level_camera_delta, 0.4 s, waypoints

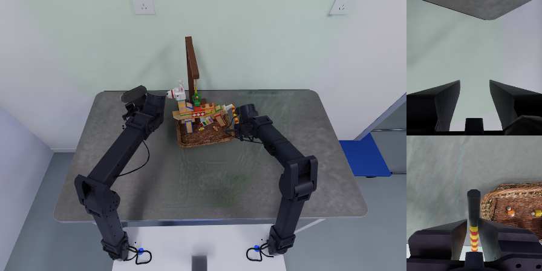R 183 829 580, -6 87 50, -99 0 -13, 14. L -262 638 593, -54 34 77, -82 -1 -58, 37. Camera 955, 1 83 56, 100 -1 0

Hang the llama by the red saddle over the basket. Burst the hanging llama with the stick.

R577554541501525501486 L500500500500500500501
